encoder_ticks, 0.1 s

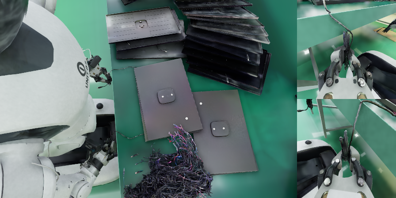R joints -129 -81 90 -80 -139 -10 -53, 104 -103 -91, 61 73 -30, 79 -53 31, 7. L joints 116 -72 -83 -50 110 -16 75, 104 243 -87, 78 -61 -15, -62 -79 2, 8. Camera 263 -237 867, 4 34 -94, 99 -13 0
582,1122,3075,1133,462,1934,1449,7,3373,1233,1102,1479,3298,1870,2903,8

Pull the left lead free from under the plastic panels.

494,1130,3119,1050,527,1883,1433,0,3471,1241,1066,1367,3251,1842,2871,0
